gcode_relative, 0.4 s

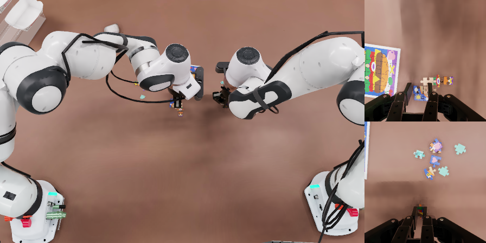R 345 -174 28, 0 7 -100, 2 -100 -7, 14. L 375 15 19, 0 0 -100, -100 5 0, 29. Camera -187 17 1302, 34 -1 -94, -3 -100 0

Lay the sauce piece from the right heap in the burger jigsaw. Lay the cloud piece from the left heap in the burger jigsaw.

T1 G91 G1 X0.0 Y0.0 Z0.0 A0.0 B0.0 C0.0 S13.2
T2 G91 G1 X0.3 Y2.8 Z6.7 A0.1 B0.0 C10.5 S0.5
